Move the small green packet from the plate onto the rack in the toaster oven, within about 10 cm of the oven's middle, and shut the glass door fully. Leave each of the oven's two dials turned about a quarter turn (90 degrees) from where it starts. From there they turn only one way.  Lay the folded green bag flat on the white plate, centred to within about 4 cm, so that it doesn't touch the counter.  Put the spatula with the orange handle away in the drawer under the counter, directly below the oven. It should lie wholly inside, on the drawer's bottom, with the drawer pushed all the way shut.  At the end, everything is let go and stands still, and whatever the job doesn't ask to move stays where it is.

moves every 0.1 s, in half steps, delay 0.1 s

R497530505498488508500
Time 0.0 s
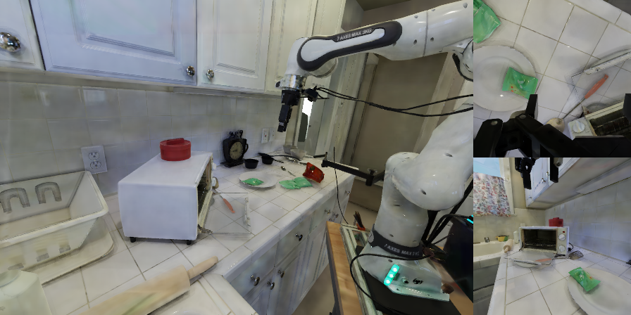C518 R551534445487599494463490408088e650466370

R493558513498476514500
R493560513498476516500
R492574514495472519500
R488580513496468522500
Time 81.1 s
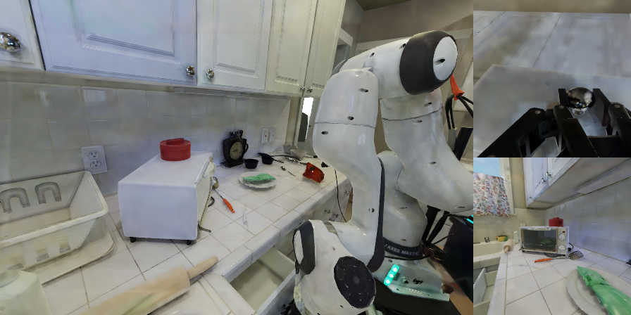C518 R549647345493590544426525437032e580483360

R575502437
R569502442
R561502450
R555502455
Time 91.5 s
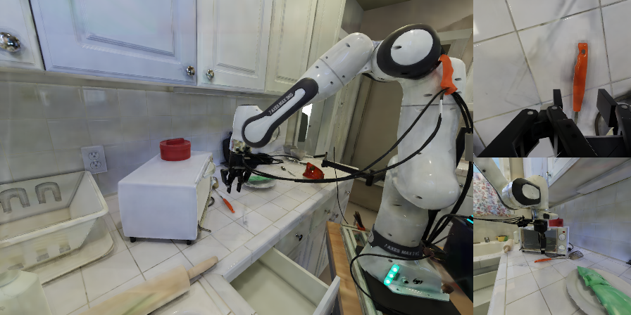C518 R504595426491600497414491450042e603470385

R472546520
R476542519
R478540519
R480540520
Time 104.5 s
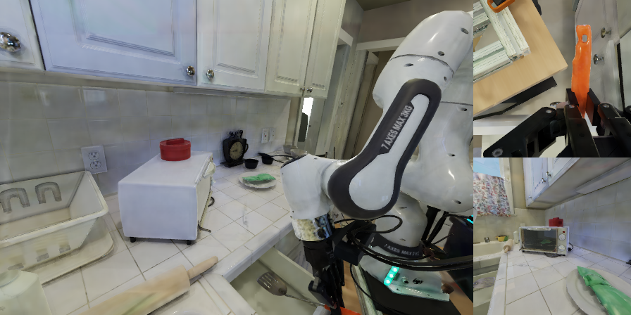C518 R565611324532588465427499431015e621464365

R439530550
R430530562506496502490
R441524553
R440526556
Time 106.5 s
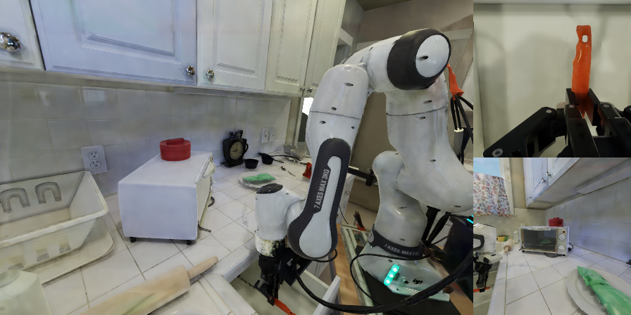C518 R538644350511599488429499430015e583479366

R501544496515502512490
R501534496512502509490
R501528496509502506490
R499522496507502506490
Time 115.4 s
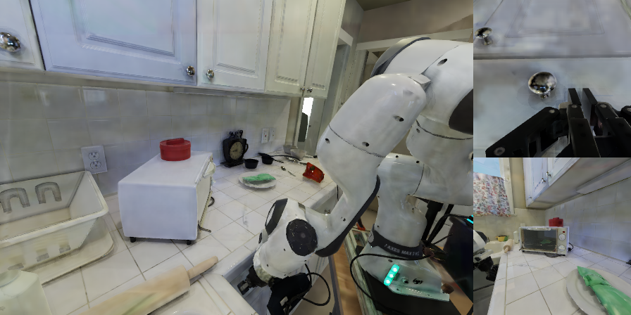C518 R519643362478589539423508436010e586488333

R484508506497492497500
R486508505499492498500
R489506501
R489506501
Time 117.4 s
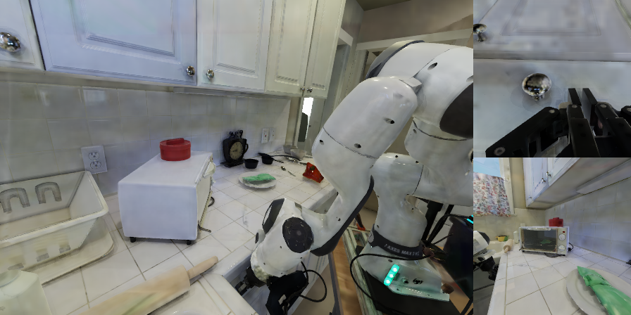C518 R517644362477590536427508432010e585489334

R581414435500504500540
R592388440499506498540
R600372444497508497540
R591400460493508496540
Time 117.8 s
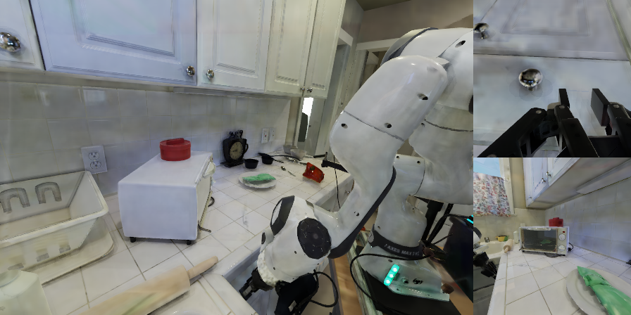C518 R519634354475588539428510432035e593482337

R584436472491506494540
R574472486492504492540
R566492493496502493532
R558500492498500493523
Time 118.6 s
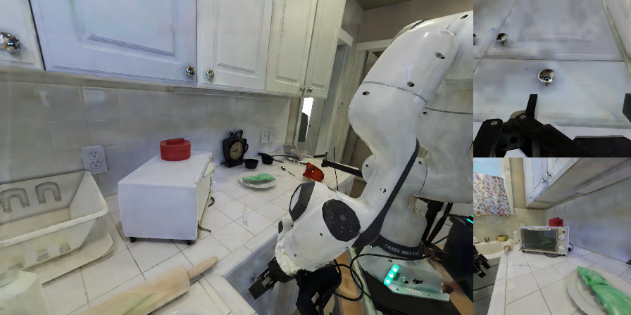C518 R529624351477590537426509433088e604471350

R504496499
hold
R496500501
R496502501
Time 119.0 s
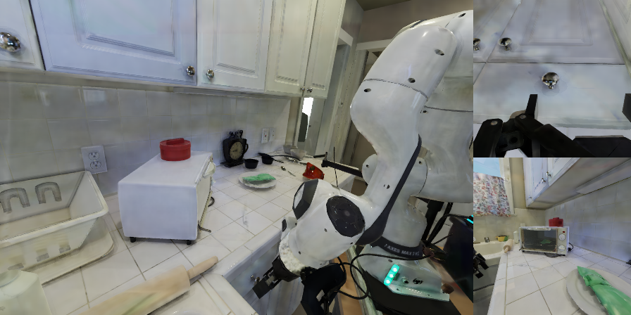C518 R531623350478590536426508433088e605470352

R496504501
R496504499
R496504499
R496504499
R496504499
R496504499
R496504499
R496502499
R494502498
R495502497
R497502497
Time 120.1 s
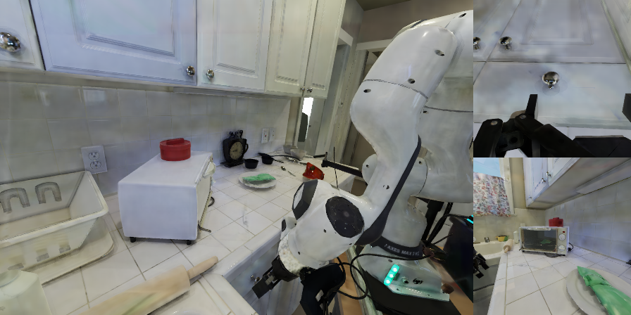C518 R530624351478590537426509433088e605470352

hold
hold
hold
hold
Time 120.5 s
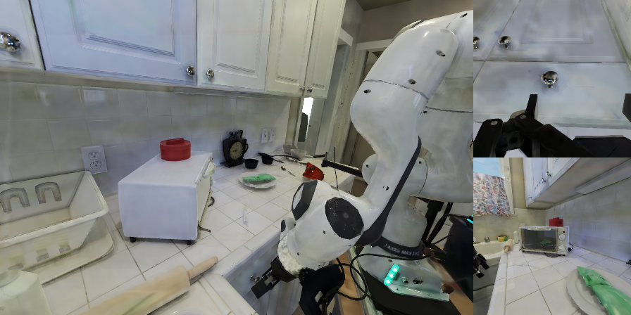C518 R530624350477590537426509434088e605471351

hold
hold
hold
hold
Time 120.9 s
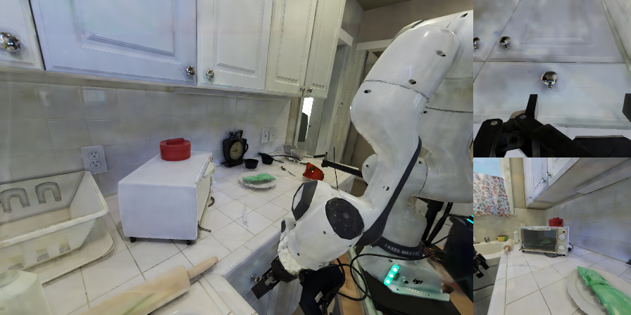C518 R530624350477590537426509434088e605471351

done
